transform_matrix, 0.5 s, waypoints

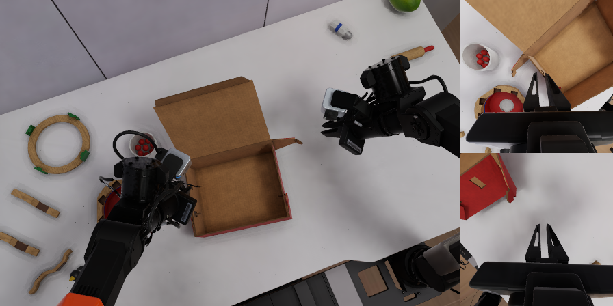R 333 -226 83, 32 44 -84, 77 -63 -4, 12. L 327 89 78, 30 -45 -84, -76 -64 7, 15. Camera 171 51 843, 24 -9 -97, -36 -93 0
right matrix: 0.546 0.775 0.318 0.333 0.638 -0.631 0.441 -0.226 0.543 -0.038 -0.839 0.083; gripper: 0.012
left matrix: 0.577 -0.761 0.297 0.327 -0.619 -0.645 -0.448 0.089 0.533 0.075 -0.843 0.078; gripper: 0.015

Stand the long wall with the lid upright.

right matrix: 0.548 0.773 0.320 0.334 0.637 -0.634 0.439 -0.227 0.542 -0.036 -0.840 0.083; gripper: 0.013
left matrix: 0.568 -0.756 0.324 0.330 -0.612 -0.652 -0.448 0.098 0.550 0.056 -0.833 0.084; gripper: 0.014
